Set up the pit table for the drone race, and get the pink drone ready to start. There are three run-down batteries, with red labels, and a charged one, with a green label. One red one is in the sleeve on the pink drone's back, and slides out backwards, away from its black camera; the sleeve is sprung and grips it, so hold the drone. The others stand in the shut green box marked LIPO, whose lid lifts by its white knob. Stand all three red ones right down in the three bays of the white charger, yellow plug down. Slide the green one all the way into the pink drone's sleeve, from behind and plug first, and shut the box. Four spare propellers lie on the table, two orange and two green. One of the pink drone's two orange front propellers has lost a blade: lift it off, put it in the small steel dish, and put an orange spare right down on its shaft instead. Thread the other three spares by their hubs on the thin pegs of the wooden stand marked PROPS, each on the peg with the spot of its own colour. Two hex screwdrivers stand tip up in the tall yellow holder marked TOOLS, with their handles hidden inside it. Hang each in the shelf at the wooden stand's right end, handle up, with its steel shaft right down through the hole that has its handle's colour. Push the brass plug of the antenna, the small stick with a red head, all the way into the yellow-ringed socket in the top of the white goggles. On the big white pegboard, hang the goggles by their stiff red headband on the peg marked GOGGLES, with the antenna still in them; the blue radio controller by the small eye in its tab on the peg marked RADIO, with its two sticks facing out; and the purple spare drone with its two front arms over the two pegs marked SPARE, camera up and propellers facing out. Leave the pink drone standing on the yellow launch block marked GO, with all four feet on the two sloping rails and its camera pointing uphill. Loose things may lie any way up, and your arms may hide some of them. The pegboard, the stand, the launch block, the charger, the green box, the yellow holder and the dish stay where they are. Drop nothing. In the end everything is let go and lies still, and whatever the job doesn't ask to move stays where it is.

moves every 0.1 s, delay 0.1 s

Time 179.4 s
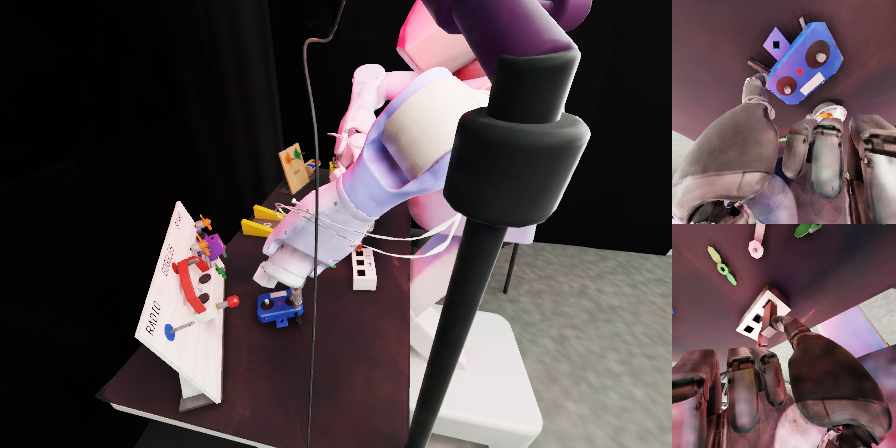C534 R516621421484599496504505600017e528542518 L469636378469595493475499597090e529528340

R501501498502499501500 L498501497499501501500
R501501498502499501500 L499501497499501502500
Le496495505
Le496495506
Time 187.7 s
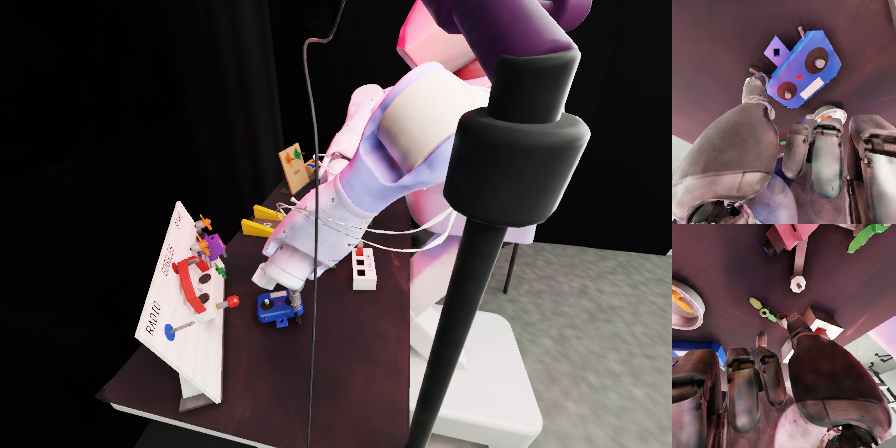C534 R495637417484599506538501592032e528557507 L469636377467594492476499597090e528527342

R498504500
R498504499501501500500
R498503499
R498503500500501499500e502507500
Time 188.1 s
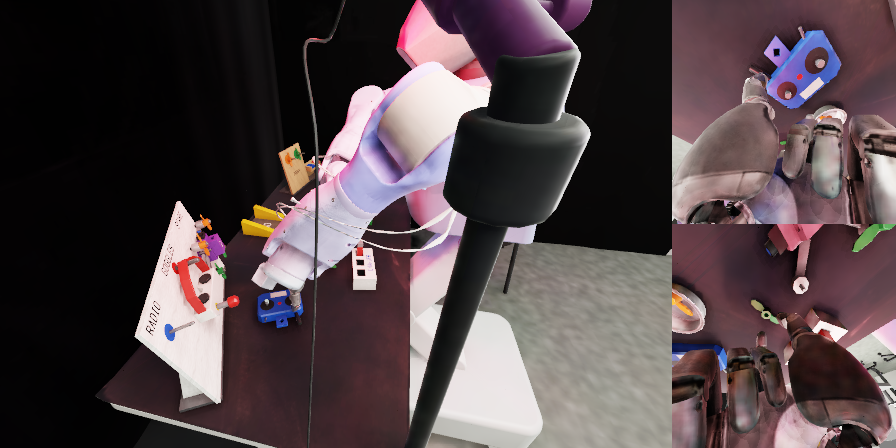C534 R494639417484599507540500592032e528558506 L469636377467594492476499597090e528527342

R498503500e502508500
R499502500
hold
hold
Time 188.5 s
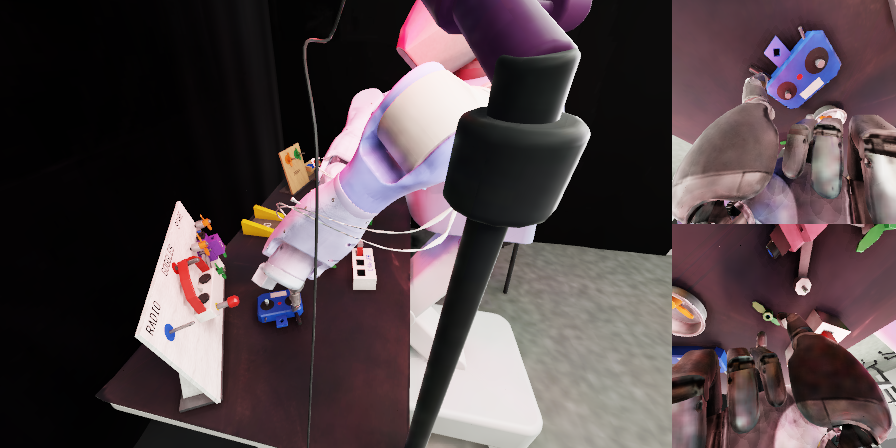C534 R493640417485599507540500591032e528560506 L469636377467594492476499597090e528527342

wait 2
R499506499
R498512499
R498512498
R498511499
R499512499
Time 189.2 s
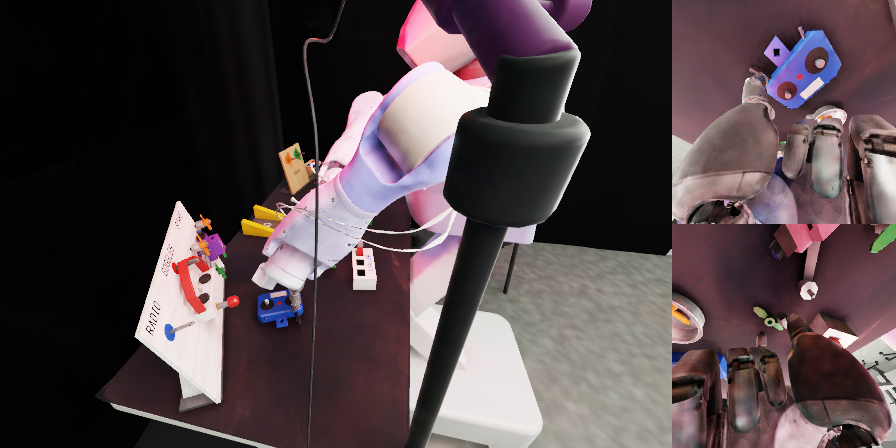C534 R492645417485599507540500591032e529562504 L469636377467594492476499597090e528527342

R500508499
R500503499
R500503500
R500505500500499500481
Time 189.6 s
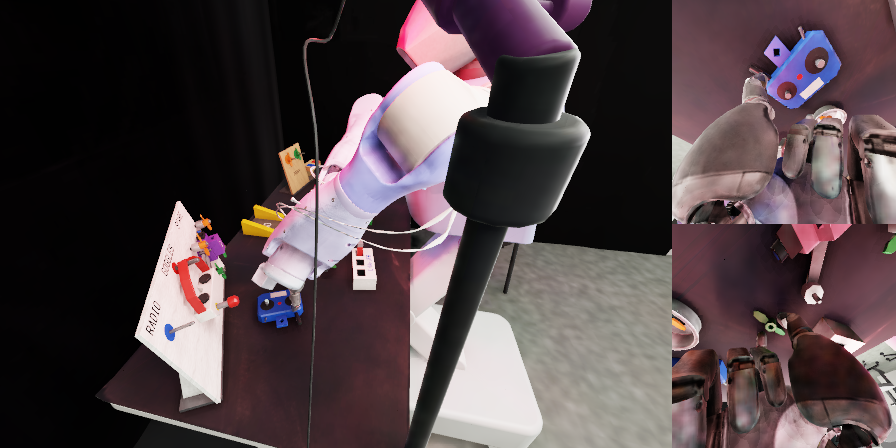C534 R492647417485599507540500592027e529563503 L469636377467594492476499597090e528527342

R500506500500499500481
R501504499500500500487
R501502499
hold
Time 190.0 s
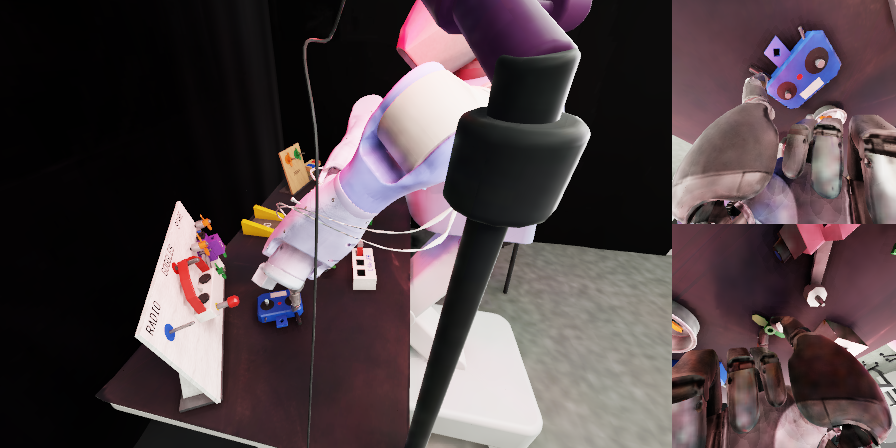C534 R492648416485599507540500592013e529563503 L469636377467594492476499597090e528527342

hold
R501502501
R501491501
R501481501
R499476500
R500477500
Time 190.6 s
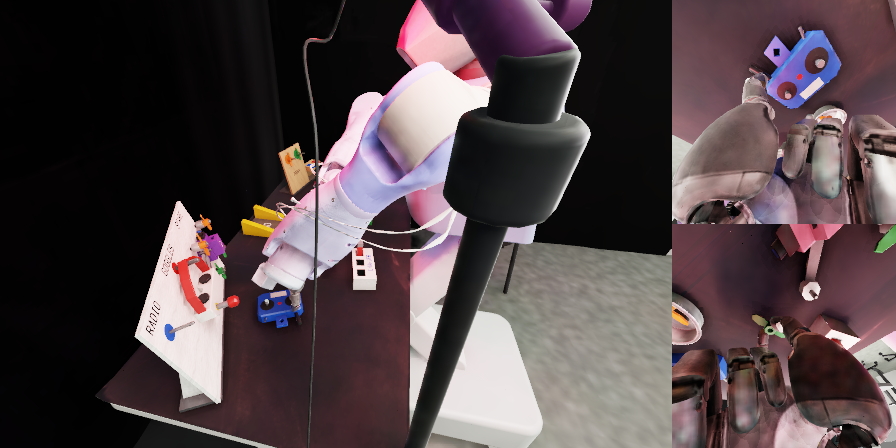C534 R492642417485599507540500592013e528561504 L469636377467594492476499597090e528527342

R499487500
R499497501
hold
hold
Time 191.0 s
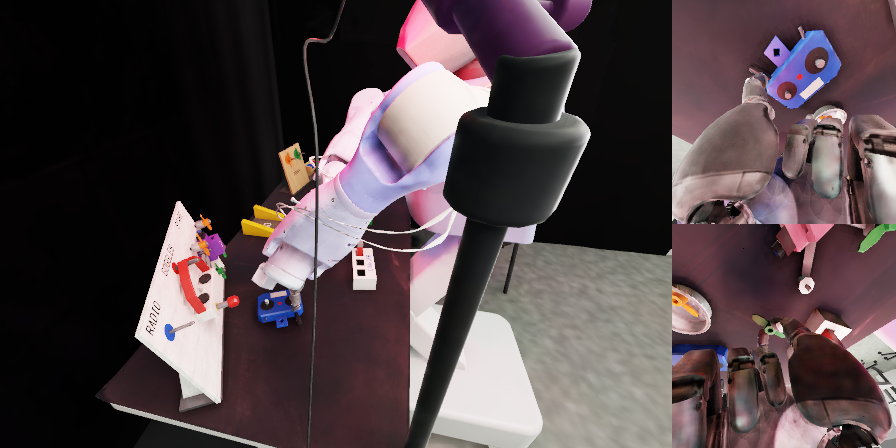C534 R492638417485599507540500592013e528558508 L469636377467594492476499597090e528527342

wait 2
R498490514496504495500
R496480528492509490500
R492477534491512488500
R494477532491511488500
R494477533491511488500
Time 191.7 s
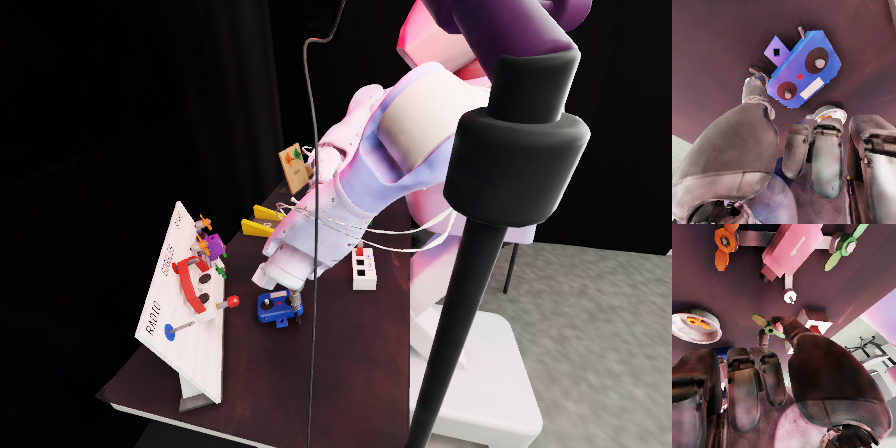C534 R490628431505600493555503583013e532557522 L469636377467594492476499597090e528527342

R494477533491511488500
R494478533492511488500
R494478533492511488500
R494478532491511488500
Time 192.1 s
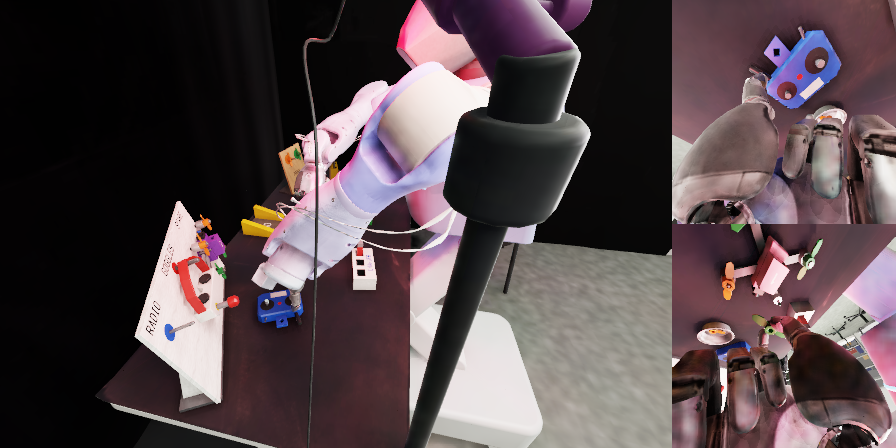C534 R488618445521595478569502573013e538555534 L469636377467594492476499597090e528527342

R494479530491510488500e513492522
R495482526491510488500e512493518
R496484522491511489500
R497486519492511488500
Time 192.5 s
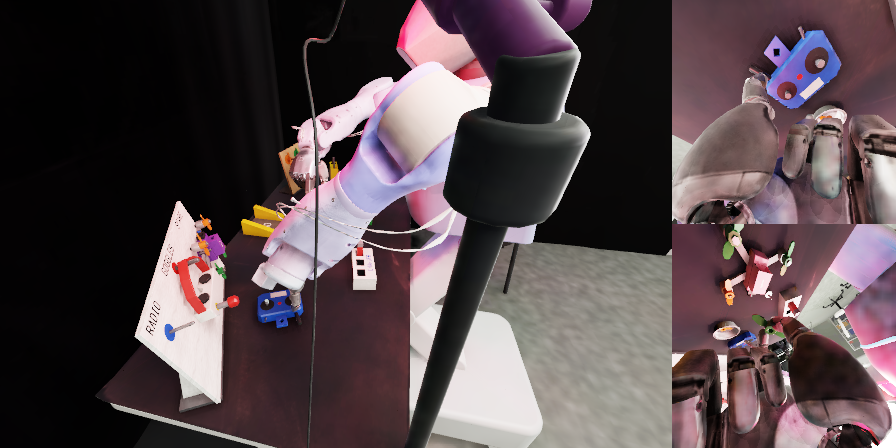C534 R486610455533586461579497561013e543554542 L469636377467594492476499597090e528527342

R497487517492511488500
R497487516491511488500
R497488516491511488500
R497489514492511488500
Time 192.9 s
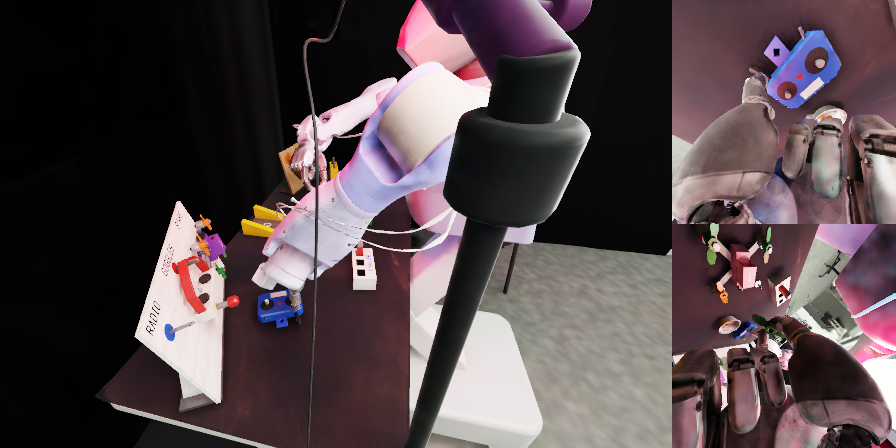C534 R485605462540573445587489548013e548556547 L469636377467594492476499597090e528527342

R498490513492511488500
R498491513491511488500
R498491512491510488500
R498491511492510488500
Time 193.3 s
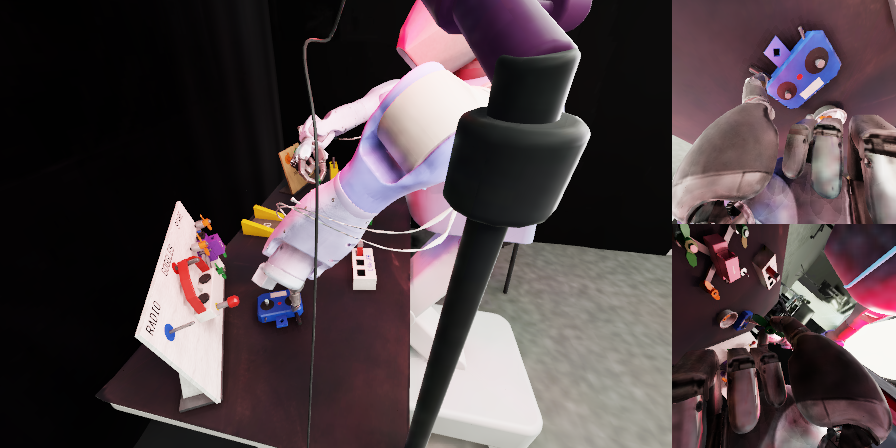C534 R485601466542559431590480538013e552557550 L469636377467594492476499597090e528527342

R498491511492511487500
R499491511491511487500
R499491510491511488500
R498491510492510488500
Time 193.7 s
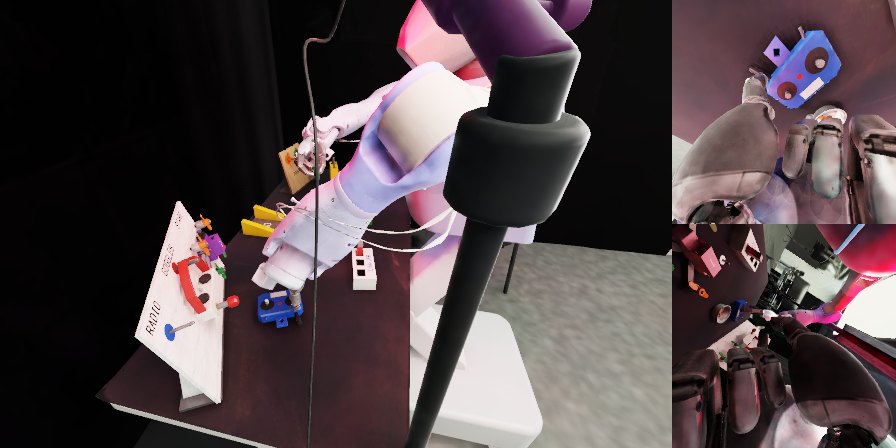C534 R484597470539541417591467526013e557558553 L469636377467594492476499597090e528527342

R498492510492510488500
R499492511491511488500
R498492511491511488500
R498493511492511488500
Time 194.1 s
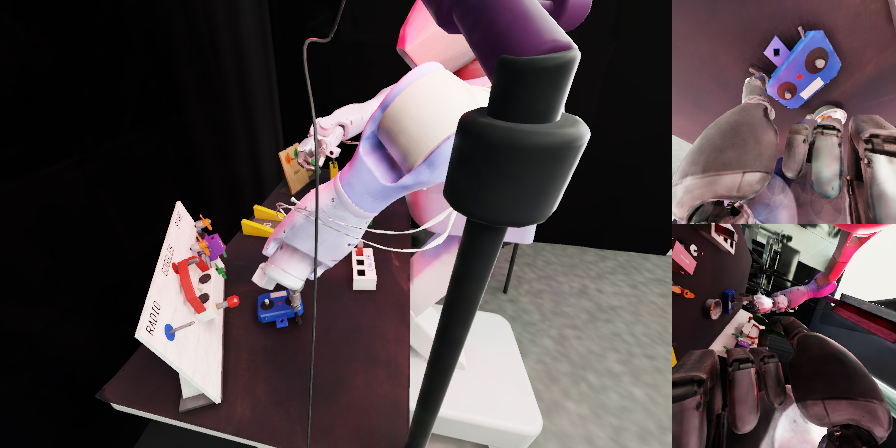C534 R483593475531522408586453518013e563559556 L469636377467594492476499597090e528527342

R498493511491511488500
R498494512491510488500
R498495512491510488500
R497496512490510488500
